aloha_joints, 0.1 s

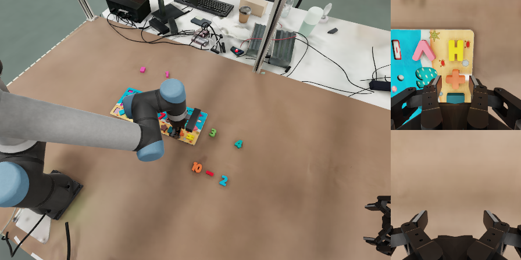R joints -190 -103 130 -118 -90 79, 373 -463 159, 0 1 -100, -100 -1 0, 85. L joints -229 -66 115 -139 -90 37, 448 218 36, 0 0 -100, -100 -7 -1, 42. Camera 156 -2 760, 40 20 -89, 44 -90 0
[-4.003, -1.158, 2.005, -2.419, -1.568, 0.639, 0.49, -3.316, -1.791, 2.272, -2.052, -1.568, 1.379, 1.00]

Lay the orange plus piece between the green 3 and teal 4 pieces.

[-4.003, -1.139, 2.010, -2.443, -1.568, 0.638, 0.49, -3.316, -1.791, 2.272, -2.052, -1.568, 1.379, 1.00]
